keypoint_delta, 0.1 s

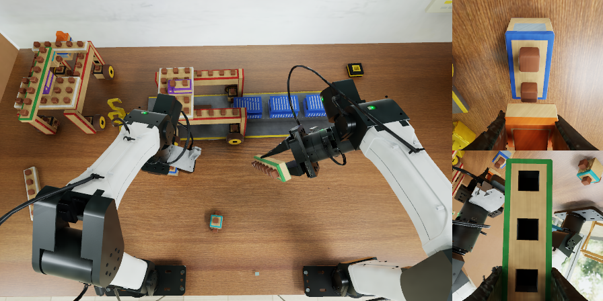R 88 561 188, -84 53 -13, 39 40 -83, 31. L -196 711 240, -24 97 4, -13 1 -99, 30. Camera 785, -1 93 36, 100 1 0

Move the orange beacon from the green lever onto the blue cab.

R500500500512512474488487526 L501505502510501528501502468
